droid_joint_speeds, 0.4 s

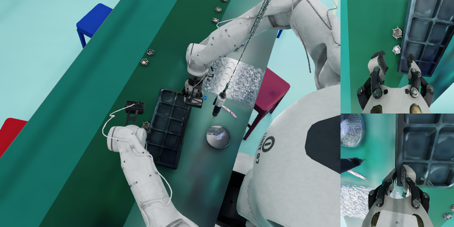R joints -4 -33 -29 -85 -64 -45 3, 359 -261 58, -7 39 -92, 98 20 1, 12. L joints 39 -86 -41 -62 57 -32 -66, 485 -26 113, 14 -38 -91, -94 -34 0, 55. Camera 258 186 962, 16 -37 -92, -91 -41 0

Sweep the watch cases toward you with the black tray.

[-0.02, 0.17, 0.03, 0.10, 0.30, 0.15, 0.15, 1.00, 0.00, 0.00, 0.00, 0.00, 0.00, 0.00, 0.00, 0.54]
